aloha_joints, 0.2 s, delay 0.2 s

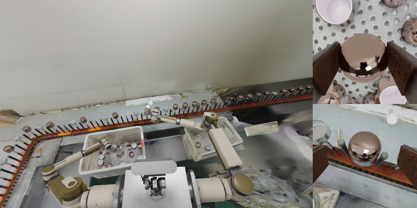R joints -6 93 -65 -128 -59 -127, 694 57 409, 61 27 -74, 41 -91 1, 84. L joints 33 36 -94 121 -56 143, 435 367 90, 20 -4 -98, -23 -97 -1, 52. Camera -104 -18 1379, 67 -1 -74, -5 -100 -3
[0.583, 0.635, -1.649, 2.117, -0.970, 2.504, 0.62, -0.097, 1.628, -1.130, -2.233, -1.037, -2.216, 1.00]

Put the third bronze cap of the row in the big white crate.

[0.604, 0.646, -1.626, 2.130, -0.946, 2.507, 0.50, -0.114, 1.652, -1.080, -2.240, -1.018, -2.232, 1.00]
